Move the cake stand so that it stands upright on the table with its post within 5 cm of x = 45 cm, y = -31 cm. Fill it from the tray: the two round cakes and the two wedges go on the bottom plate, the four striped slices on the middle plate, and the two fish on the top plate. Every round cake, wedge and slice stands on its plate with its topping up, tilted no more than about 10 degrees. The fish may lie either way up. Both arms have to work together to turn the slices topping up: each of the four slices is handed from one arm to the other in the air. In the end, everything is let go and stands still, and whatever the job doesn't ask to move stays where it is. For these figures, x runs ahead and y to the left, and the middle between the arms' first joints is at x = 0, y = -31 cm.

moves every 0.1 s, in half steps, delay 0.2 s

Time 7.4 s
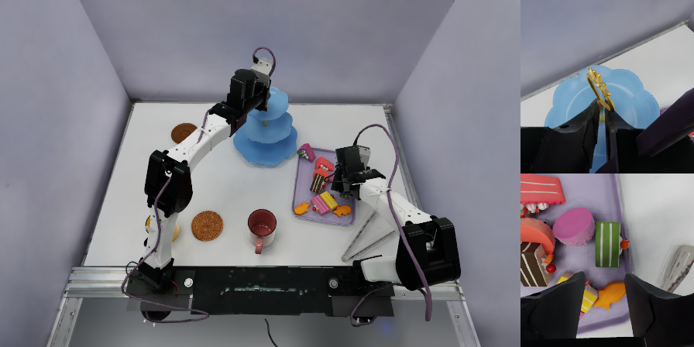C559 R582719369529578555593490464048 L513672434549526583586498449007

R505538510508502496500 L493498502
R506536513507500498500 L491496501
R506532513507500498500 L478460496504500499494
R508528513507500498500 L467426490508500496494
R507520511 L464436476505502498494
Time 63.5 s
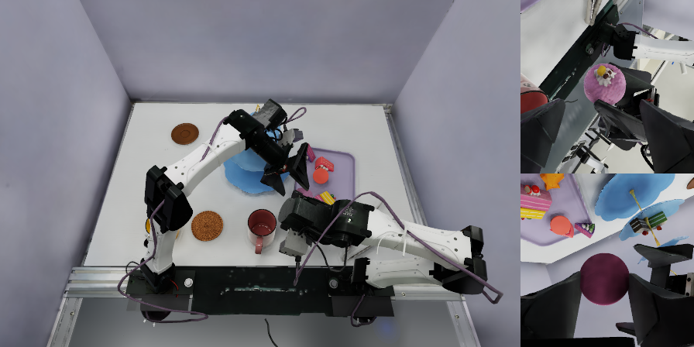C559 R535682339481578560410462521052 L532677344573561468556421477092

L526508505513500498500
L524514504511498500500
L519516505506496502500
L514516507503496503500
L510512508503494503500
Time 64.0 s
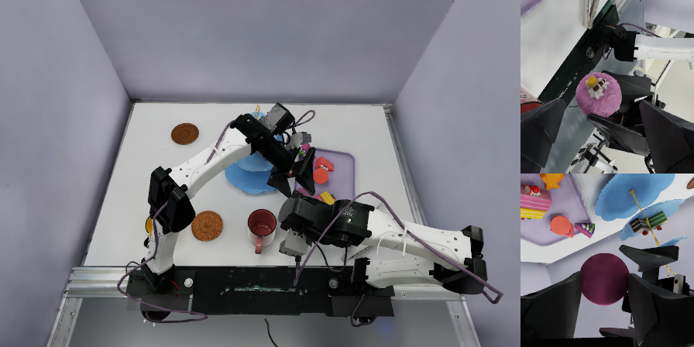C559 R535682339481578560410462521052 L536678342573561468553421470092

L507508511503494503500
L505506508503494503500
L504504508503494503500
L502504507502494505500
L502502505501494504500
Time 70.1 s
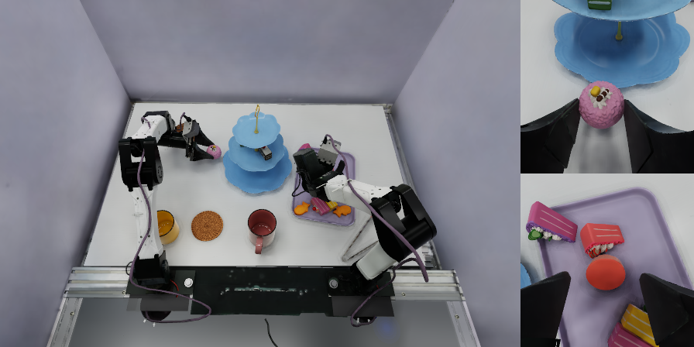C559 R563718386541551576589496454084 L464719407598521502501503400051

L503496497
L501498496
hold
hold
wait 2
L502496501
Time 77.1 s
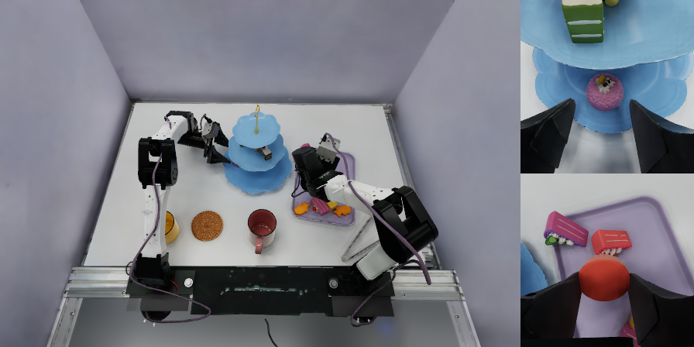C559 R559712387537547580590503457053 L479722407598520490489502401067

R427362414559464536490 L425488479480484508500
R424352415566460547490 L435462457468482512526
R422342416569458555490 L445432440460480515526
R423338413570454564490 L470388423451476523519
R418332409570450570490 L492364412446472527500
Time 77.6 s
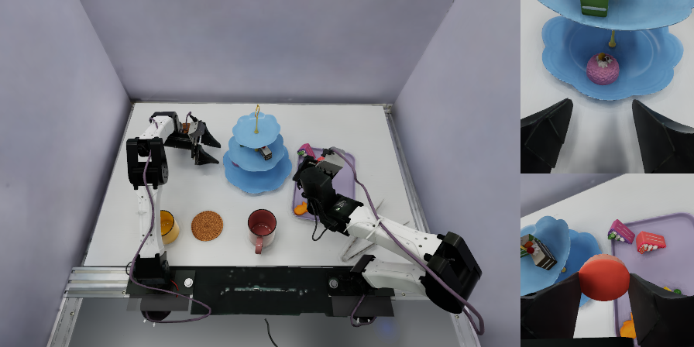C559 R544689371506524597594532486053 L468720405598519497499492400083

R432338418564456570490 L513366405437466528500
R446346425556460567490 L530378411432460529500
R470378449540474553490 L551394417426454528500
R483410464531482539490 L567404422422448527500
R493444478520488522490 L580402425420440528500
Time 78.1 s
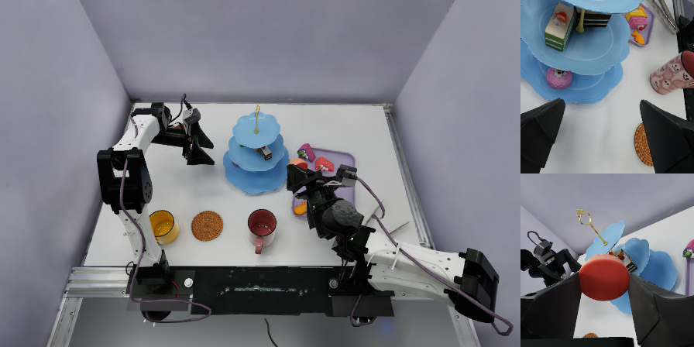C559 R531664356478485596573563526053 L469693387596529505516462409093

R493468485513490511490 L591392425420432528500
R490484488508490503490 L603384427418424526500
R489492490506492500490 L609382427417416523500
R489494490504492499490 L613380435413408522500
R489494490504492499490 L617372447416400521500
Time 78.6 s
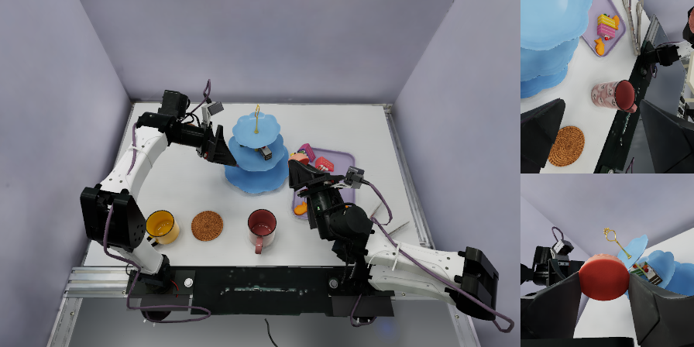C559 R531656354478474594564569534053 L487674368589545509540433437093

R491498490504492499490 L611376453417396517500
R492498493503494499490 L599390457418392515500
R496498494 L576440483427402514500
R499496497 L561484509435412515500
R501496498 L536524534457430514500
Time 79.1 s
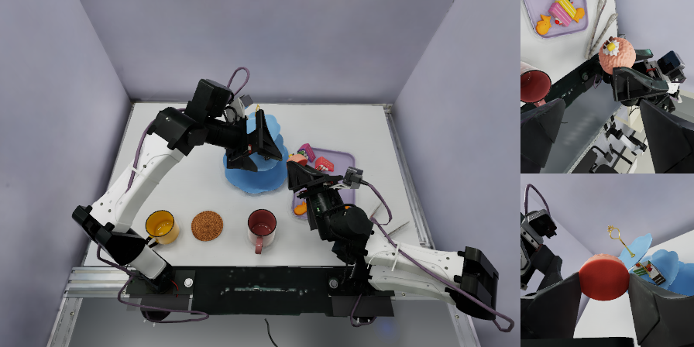C559 R530656353475472593563568537053 L512647349580558517560420490093

L526532546474448512500
L513520545494464506500
L508508541503474503500
L505502538508480501500
L503500537508482501500
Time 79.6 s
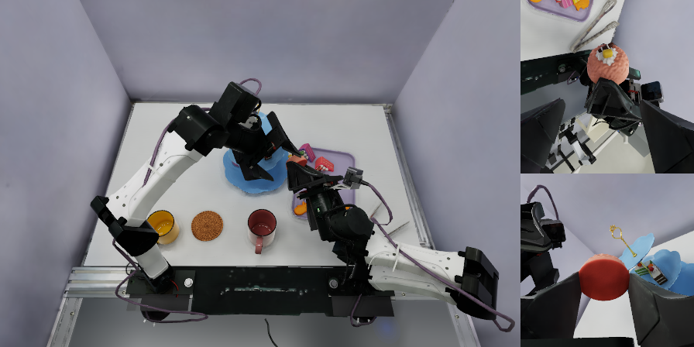C559 R529655353474472592562568538053 L520649347570569520563428528093

L502500535511484500500
L502500535511486500500
L502500535511486500500
L504500531511488500500
L504500525509492499500
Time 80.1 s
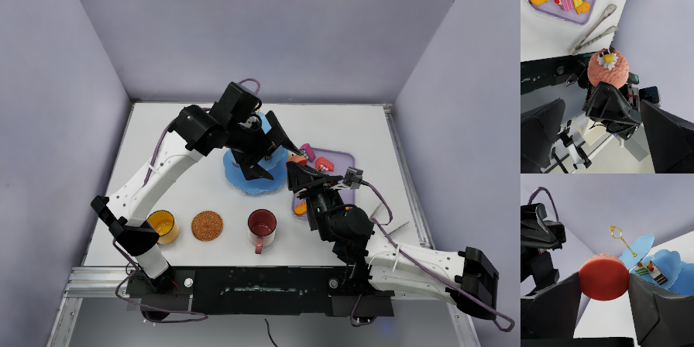C559 R529655353474472592562568538053 L520650349569569522562428531093

L503500516506494500500
L501498509
hold
hold
hold
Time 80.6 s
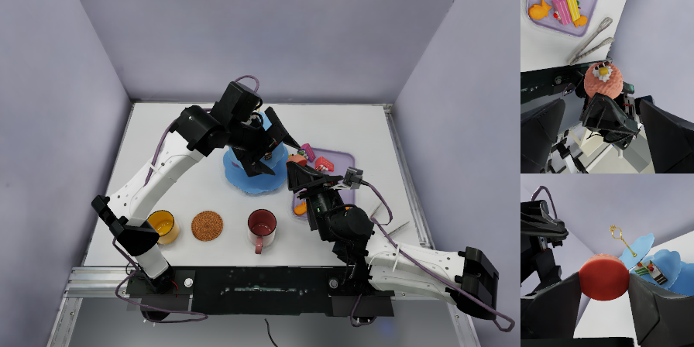C559 R529655353474472592562568538053 L520650352567568528561427531093

hold
L499498496
L499498497
hold
hold
L499498496
L499498496
L499498496
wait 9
L502500501
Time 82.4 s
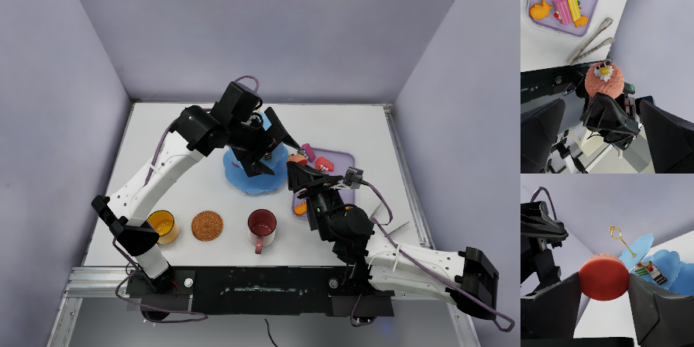C559 R529655353475472593563568538053 L520650352567569528561427531093

L506502502
L512508502
L518514504500498500500
L525520507
L529526515
L530534522
L531544526501494503500
L529546525501494503500
L527542525503494503500
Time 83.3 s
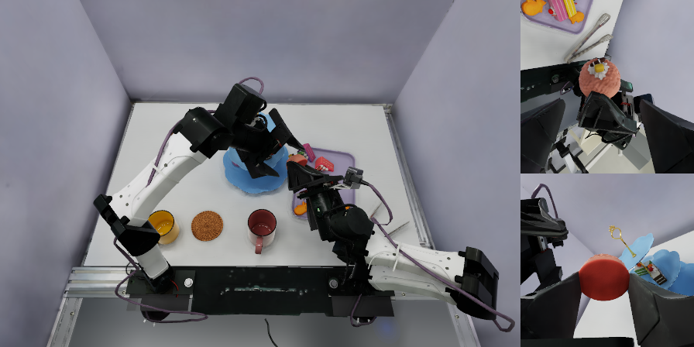C559 R529655353475472593563568538053 L523650351569568527561426530093

L521532525504494501500
L517526523504494501500
L513524522503494503500
L510524519501494503500
L508524518501496503500
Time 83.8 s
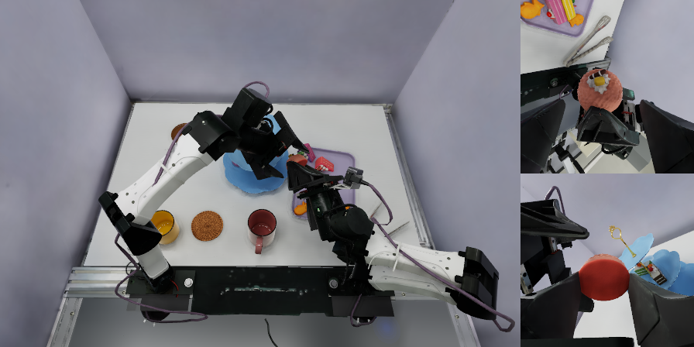C559 R529655353475472593563568538053 L526653352569567527560426530093

L507522515
L507522515
L506520513
L505512510
L502506507
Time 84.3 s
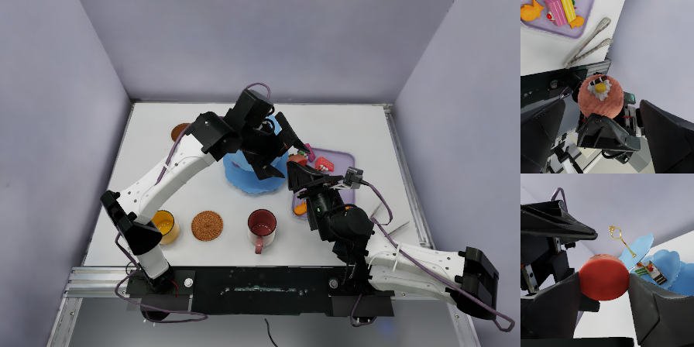C559 R529655353475472593563568538053 L527655353568568528560427531093

hold
hold
hold
hold
L499500497499500502460
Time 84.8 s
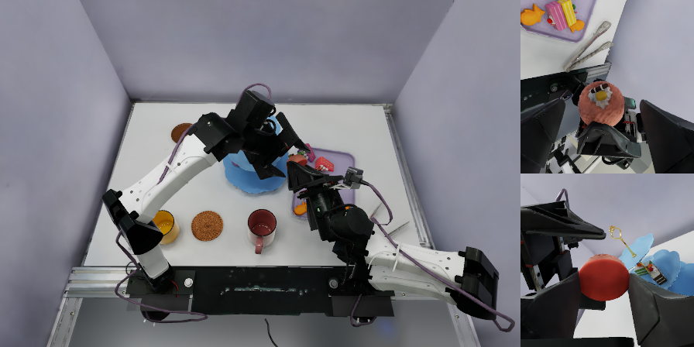C559 R529655353475472593563568538053 L527656354568568529560426531093

L499500497499500502460
L499500497499500502460
L499498497500500500460
L498498499500500500460
L498498499500500500460
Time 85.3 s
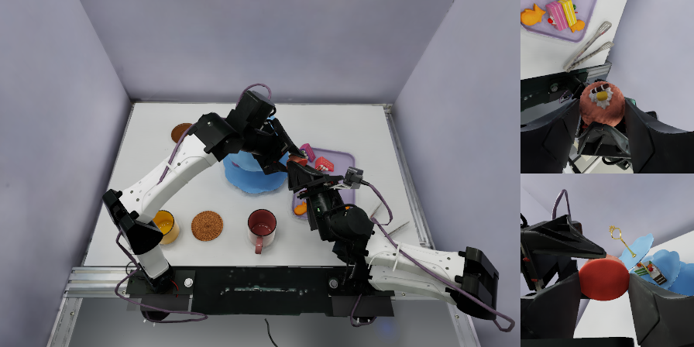C559 R530655353475472593563568538053 L527656354568568529560427531052

L498498499500500500460
L498498499500500500460
hold
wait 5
R508506490499502502516
R516512480499506502516
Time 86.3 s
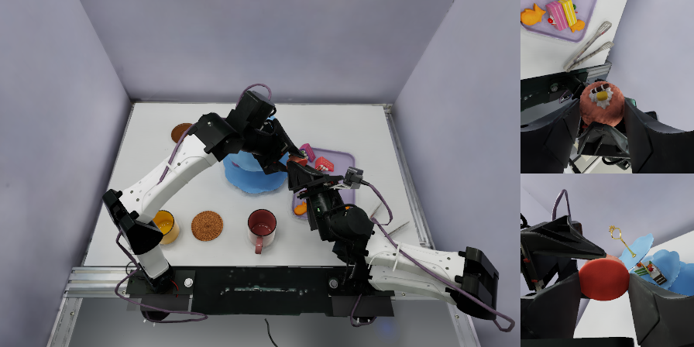C559 R530655353475472593563568538053 L527657354567568529560427531051

R520518463499506502515
R526530452498506499500
R526534456497506497500 L501496503
R526532465497508497500 L501496504
R522536493498506489500 L503494503
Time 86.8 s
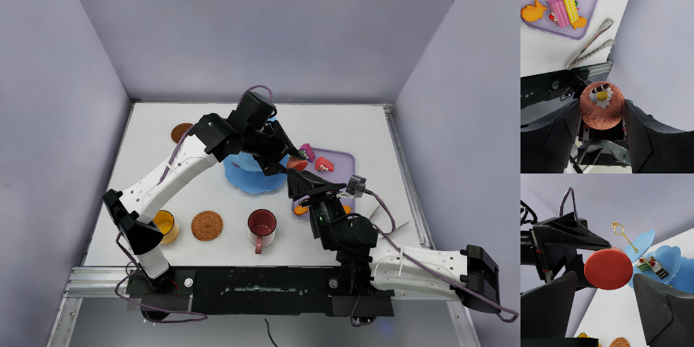C559 R530656346474471592560570539068 L527657353567569527561428531051

R514546514499504478500 L503496503
R517562536501496462500 L503494503
R515580548502486448500 L504494501
R511610553497474431500 L504494501
R498636552489460419500 L504496501
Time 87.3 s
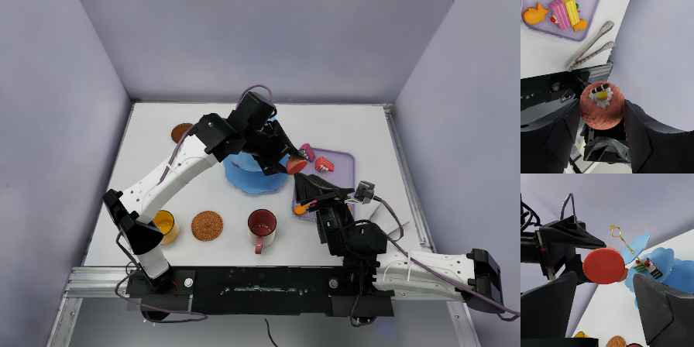C559 R536656346476469592563567539068 L527657354567569528562428531051

R488642551484450409500 L501496503
R486632550480444408500 L502496501
R492638552475434406500 L505508504499494508490
R501628551476426408500 L505520508496486518490
R516624555478416415500 L506568525496468545490
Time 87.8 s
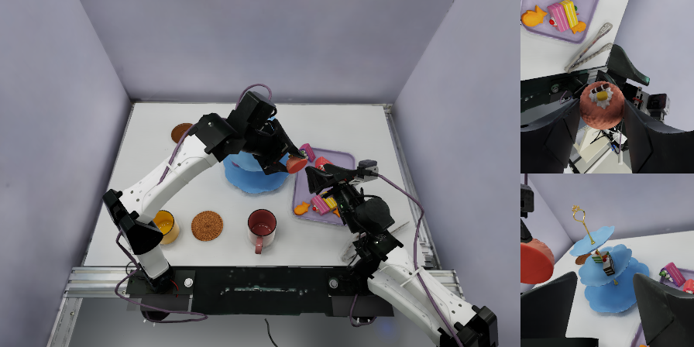C559 R546670360459486590582536544068 L527657354567568530561427531051

R530622553480410420500 L502622535494454570490
R538612554485404435500 L489674541505440598490
R546600555491404450500 L470704542515432616490
R549594554495406466500 L446704542540436625490
R548596549496412477500 L429686542559444626490
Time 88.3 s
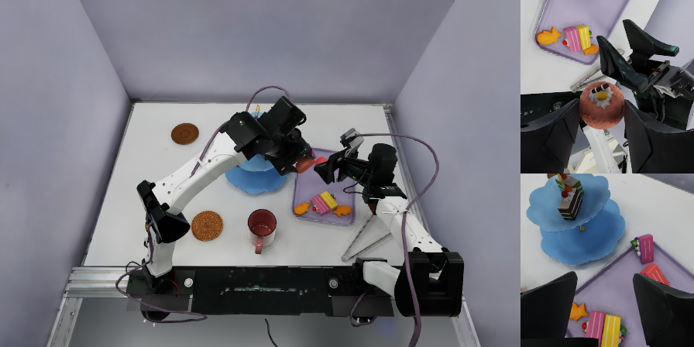C559 R556693379432531566571509570068 L535669360542581541571443541051

R544592542497420490500 L418668545578460624490
R540586536496426501500 L420644550593474619490
R526580522497438509500 L436610553600492600490
R511576506495448515500 L448588549600506589490
R493556478496462516500 L457552542586512569490
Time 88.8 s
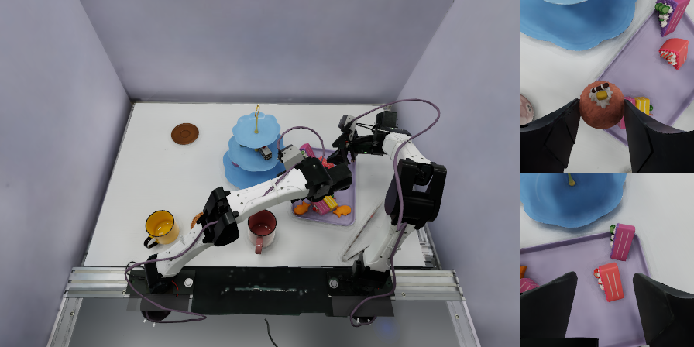C559 R568709400416545530534500594068 L535707363477568569586480548051

R486528474499474515500 L477516539571516549490
R483510470499486515500 L482490532552512534490
R483502477497494514500 L483480524535508526490
R486506480493498512500 L483480513524506521490
R486508480491500514500 L480490508515504523490
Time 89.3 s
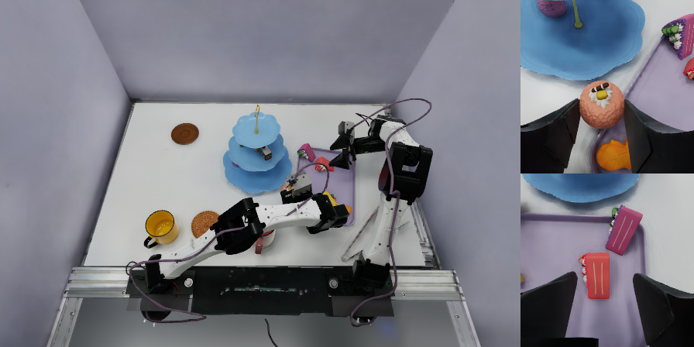C559 R570719402411544514514497599068 L531720367466529589592491538051

R487508478489500513500 L480496503511504523490
R487508478489500513500 L478498503508504524490
R487508478487500512500 L478500501506504524490
R487508478487500512500 L481500500504502518490
R489510479488500510500 L487496500502502513490
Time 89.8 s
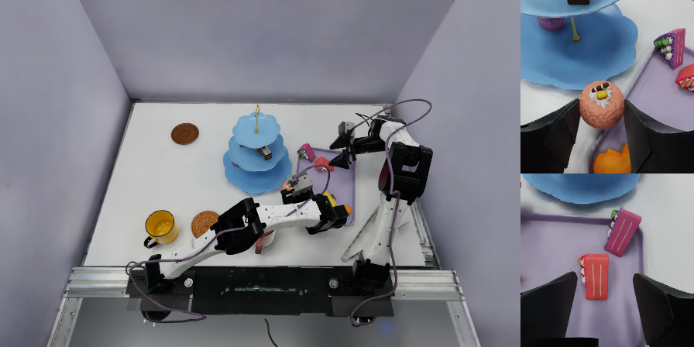C559 R570719402411543514513495599068 L531718369466521592593491536051

R492510482488500509500 L492496499499500508490
R496508488492500505500 L496496499
R498502495
hold
L506496500
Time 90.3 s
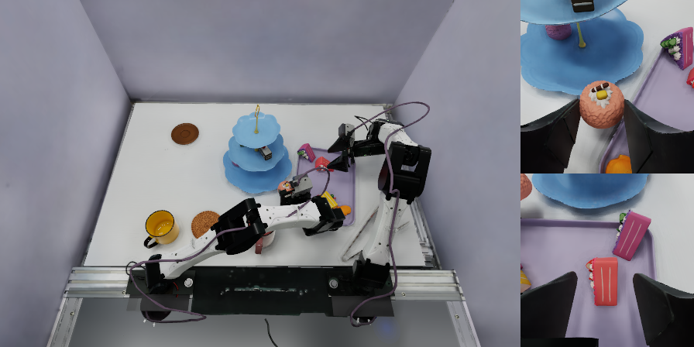C559 R568720400409539512513501599068 L529718369465517592593498536051

L508496501501500492490
L506498500500500494490
L504500501
L504500501
hold
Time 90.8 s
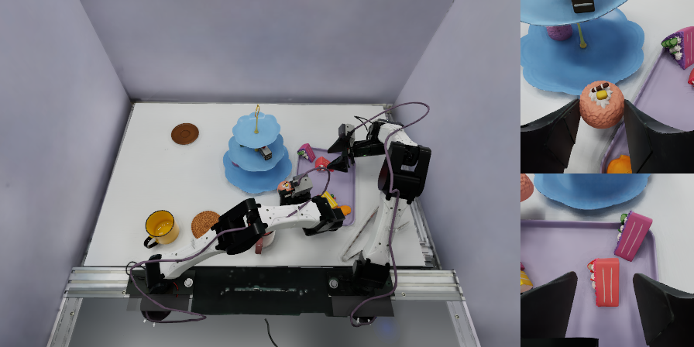C559 R568720399408539511513502599068 L529718369465517592593499536051

hold
hold
hold
L497498497
L497498497
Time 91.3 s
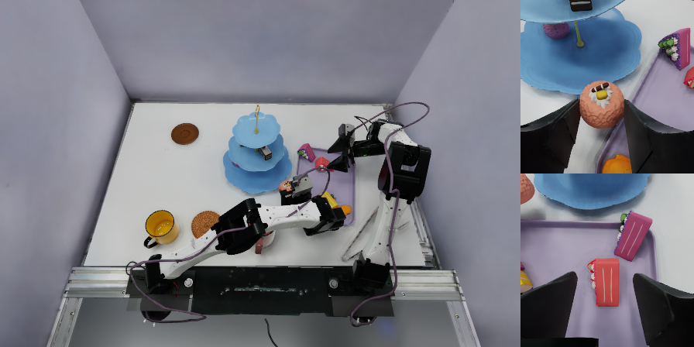C559 R568720399408539511513502599068 L530718369466517592593496535051

L497498497
L496498499
L496498499
R501508498 L494498504
R498518495504500499500 L491498512500496500490
R495528496 L484502526503494499490
R493534495508500503500 L478506543505490498490
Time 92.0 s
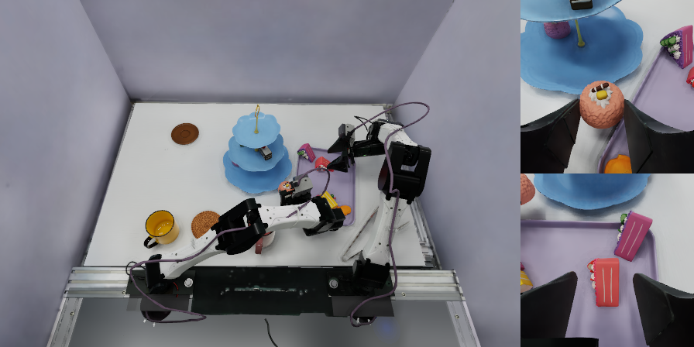C559 R568720399408539511513502599068 L529719369465517592594498535051

R490532503510498502500 L473508556506488500490
R485538505508498503500 L469512561506488502490
R485536512508500503500 L473516558507488505490
R484538514506500502500 L476520555507490505490
R488536510 L476524553507492505490
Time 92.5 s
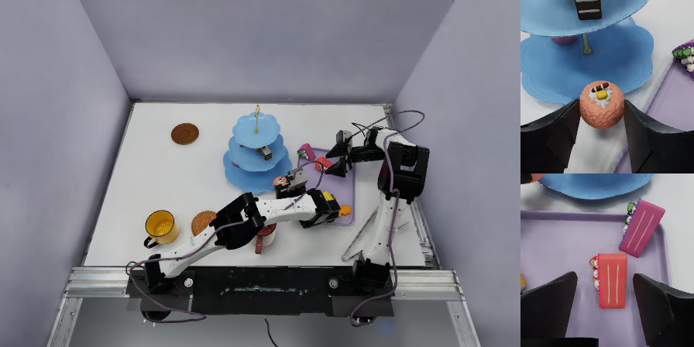C559 R567726398409539512513500599068 L524719375460517590591499541051

R492532510 L478526556507492505490
R494526504 L476530555507492505490
R494520500496502505500 L478524556508492503490
R492516497496502505500 L479526552508492503490
R492514497496500505500 L481528546508494503490
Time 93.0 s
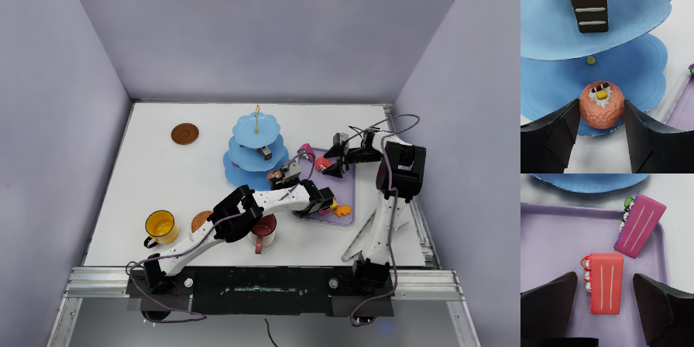C559 R566730400409539513512496599068 L519722383455517587589499546051

R492512497496500505500 L490524539508496503490
R494510498496500505500 L496526528508498503490
R494508498 L503514522508498503490
R496504501 L502514518508498503490
L500506517508498501490
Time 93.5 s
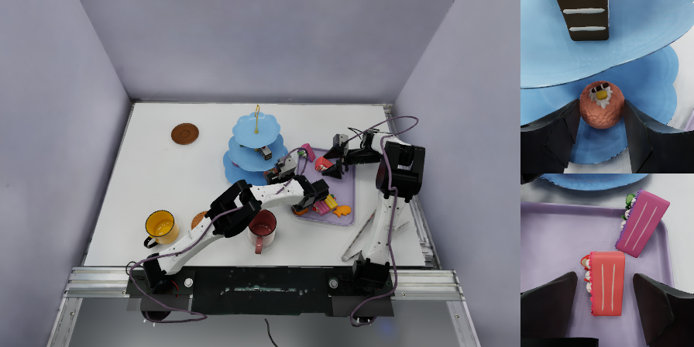C559 R566732399408538513513497599068 L517726389452518586587500549051

L500498517511498498490
L500496517511498498490
L498498516511498498490
L497498514509498499490
L495496513508498501490
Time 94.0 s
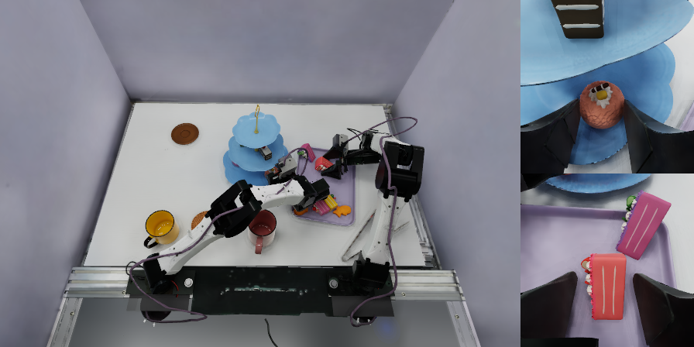C559 R565732399408536513513498599068 L518726389453518586587498549051

L497492514508498501490
L495492513508498501490
L495492513508498501490
L497494509506498500490
L498498506
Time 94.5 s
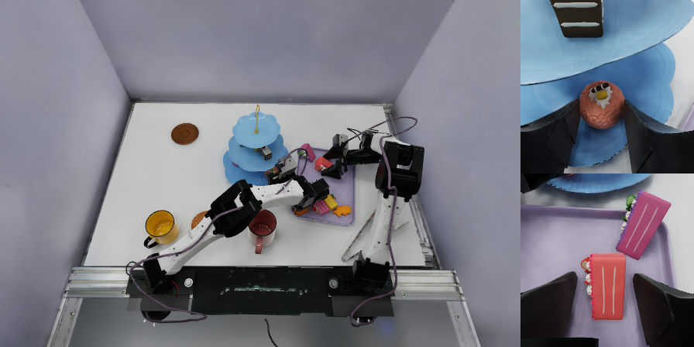C559 R565732399408536512513498599068 L517727390452517586587498549051

hold
hold
L503504499
L503504499
L503504499
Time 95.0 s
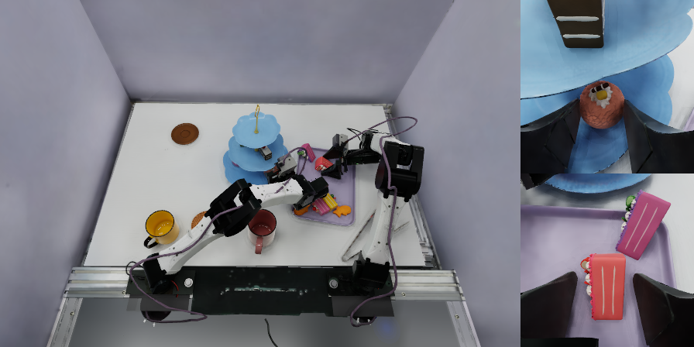C559 R565732400408536512513498599068 L517725391452514586587497549051

L503504499
L503504499
L503504499
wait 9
R501502498500500500460 L501500498500500500518
R501502498500500500460 L501500498500500500518
R500500500501500498460 L500500500499500502517
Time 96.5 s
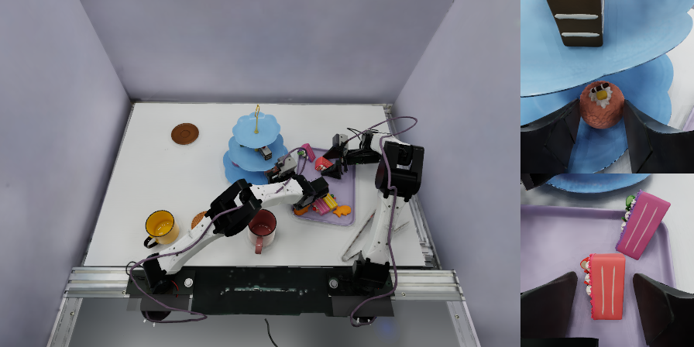C559 R565732399408537512513498599063 L517726391452514586587496549051

R500500500503500499460 L498502499
R500500500502500501460
R499500502502500501460
R499500502
L499498497
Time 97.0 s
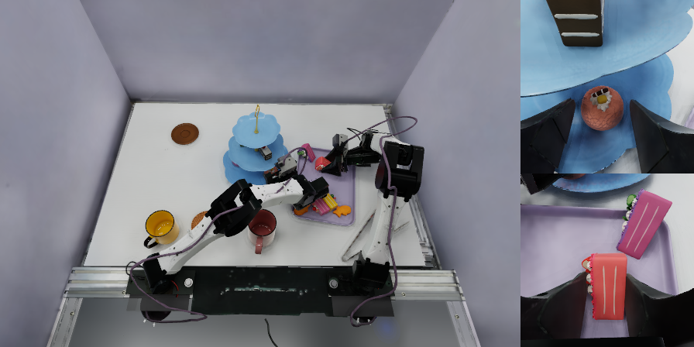C559 R565732399408537512513499599040 L517726391451514586587496549068

L499498496
R501494498 L508490490501502498500
R501486496 L517482487502504494500
R508448503506500500490 L520480480502504494500
R517412512518500498490 L522476474502506494500
R524388511517502500490 L521474471501506496500
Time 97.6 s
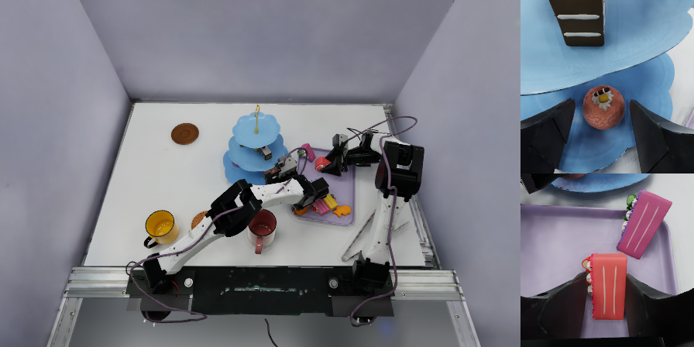C559 R565732399408537512513499599040 L517725390452514586587497549068

R528368506516504504490 L515478469
R524370498511504506490 L514476467501506498500
R519386490504504508490 L517474464501506498500
R507414486499502508490 L517486453500508500500
R502434484497502509490 L519484447499510502500
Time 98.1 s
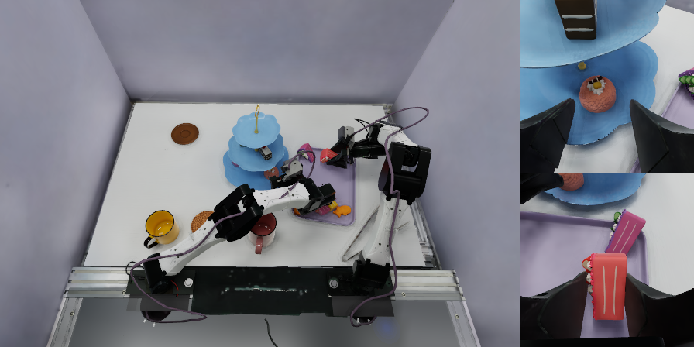C559 R569720402409539515512490599040 L522722385456514588589494545068

R498444487499502508490 L524484447493510502500
R499448491502502507490 L524488447486508503500
R499448496502502507490 L519486460465506509520
R499448496504502508490 L515490469445502516520
R501450496504504508490 L506478477415512522514
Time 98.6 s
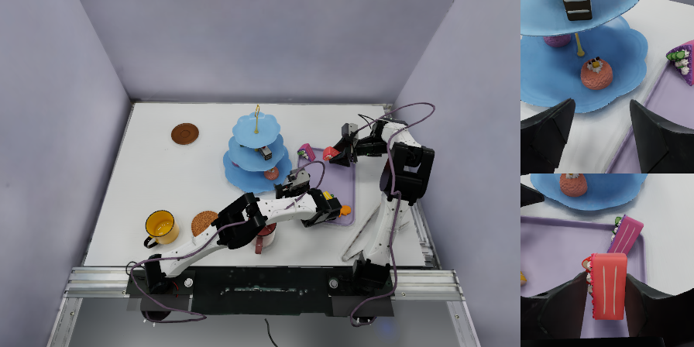C559 R569717400409538514512492599040 L528719376462515591592497539070

R499456496502502507490 L499462480395522526500
R497464497502502507490 L489454477384550528500
R498478499500502506490 L492436474382572519500
R496492499 L495444460395600515500
R494500498 L514432454410618495500
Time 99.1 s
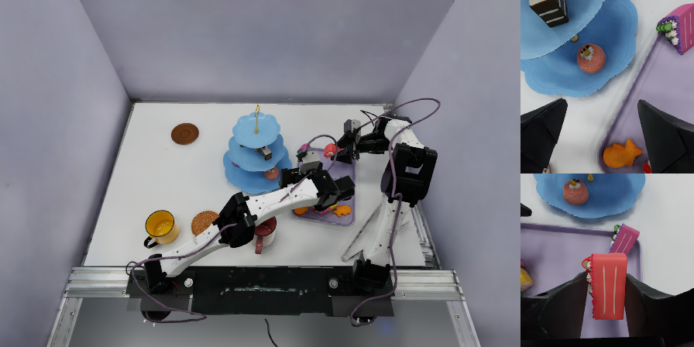C559 R569711400408537514512491599040 L532712374468551580595518526087

R473502473485498495490 L524428451437636481500
R453504447470494489490 L537422458457646465500
R427484418463496480490 L541426468487650455500
R406470402459494472490 L549424477506652447500
R395458383455500467490 L549428484531650443500
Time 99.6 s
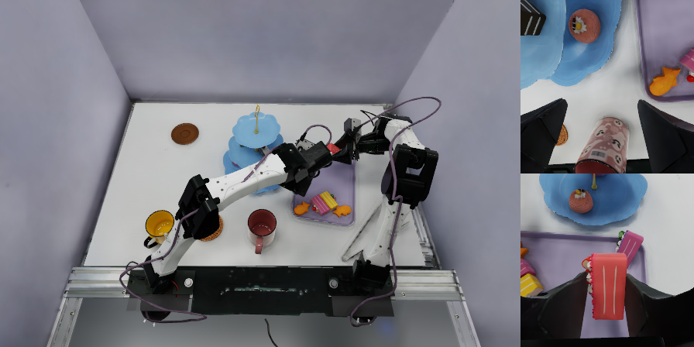C559 R566708396408536513512497599040 L525703366505586551588520456087

R400450383453508464490 L549422488548648439500
R409458382451518465490 L543420492568642435500
R417466389451524465490 L541412493582636432500
R433488414453526472490 L535408498599628432500
R446502438457524478490 L531404496610622431500
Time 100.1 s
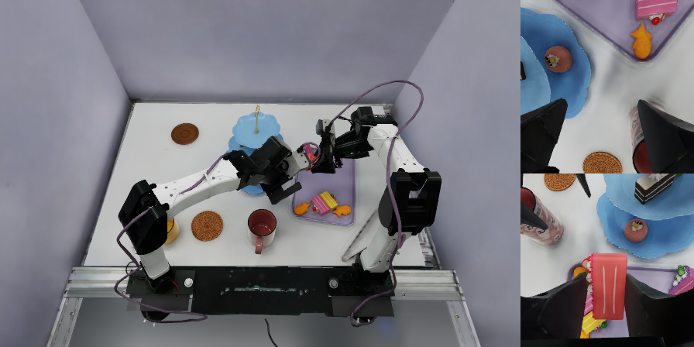C559 R544692372413550499509517598040 L521700361556576532536513408087

R472524473466522483490 L524404498621614431500
R488536498476518485490 L517402495629608432500
R500538513486514486490 L512404491629596436500
R501536515493510489490 L510404484629586438500
R501534515497506490490 L523406477611570447500
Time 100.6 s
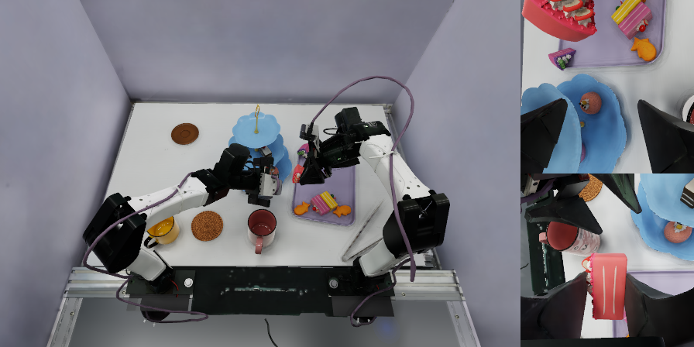C559 R535687359417555495518535592040 L518698362588544518490555417087

R501534515500504489490 L534414472593558455500
R501528515501502492490 L540434472565542466500
R499520515502500494490 L538454471543530475500
R500516511 L528466470528524482500
R500514506 L519470471520520486500
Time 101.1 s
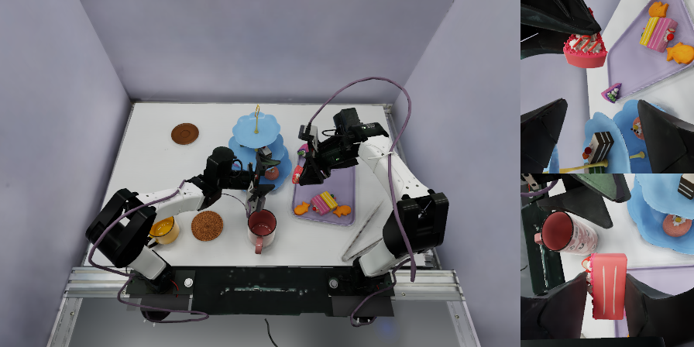C559 R535689360419558497522536591040 L520691363598519506486589456087

R499510502 L512470472516518486500
R499504497 L507472475515516488500
L506474477513516488500
L506476477512516490500
L506478477510514491500
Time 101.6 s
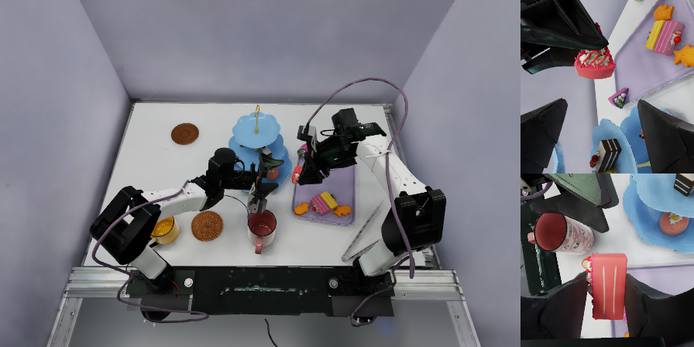C559 R536691361419559497523536591040 L522690362599516505487591461087

L503486480506510494500
L501494485503506497500
L499498491
L499498497
hold
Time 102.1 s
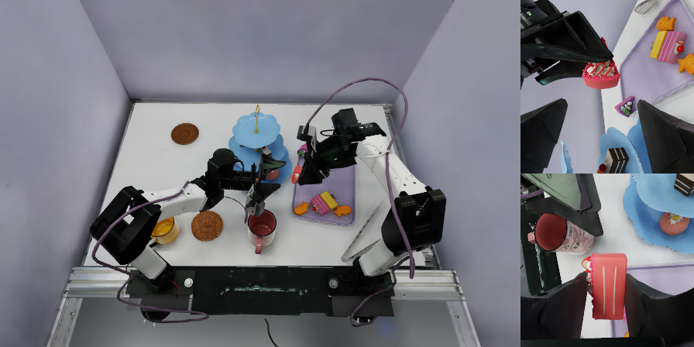C559 R535691361419559497523536591040 L523688360599512499488593466087

hold
hold
hold
hold
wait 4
L499504502
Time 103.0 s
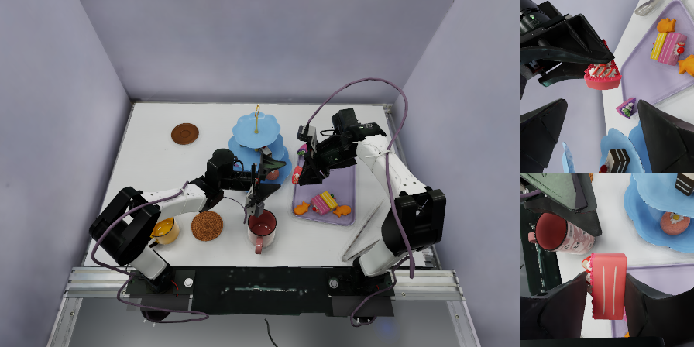C559 R536691361419559497523536591040 L523687359599512498488594467087

L499502504
L499504502
hold
hold
hold
hold
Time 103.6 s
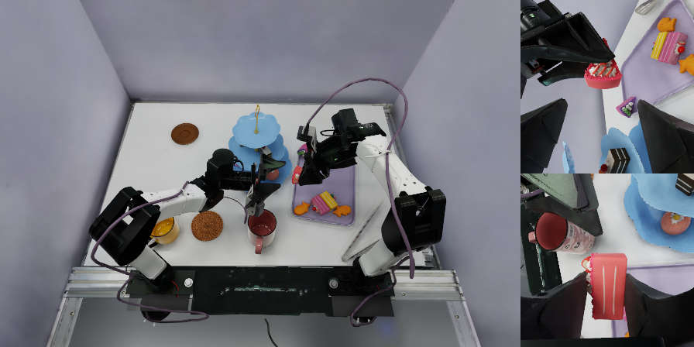C559 R535691361419559497523536591040 L523687360599512499488594467087

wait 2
L502500501
L506500500
L516500504497502501500
L524498504
L531498507495500502500
L539496514
